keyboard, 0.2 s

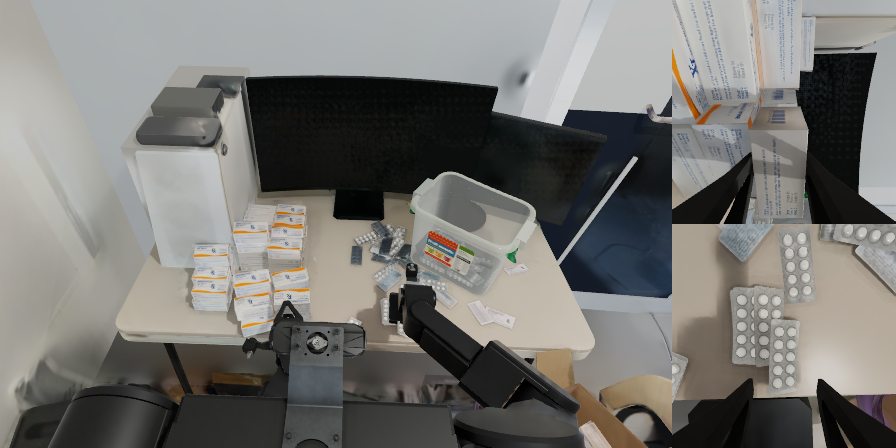R 188 882 600, 3 93 36, 100 0 -8, 49. L -107 847 591, -16 2 99, 1 -100 3, 39. Camera 945, 1 69 73, 100 -1 0

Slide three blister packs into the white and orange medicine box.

L> x2
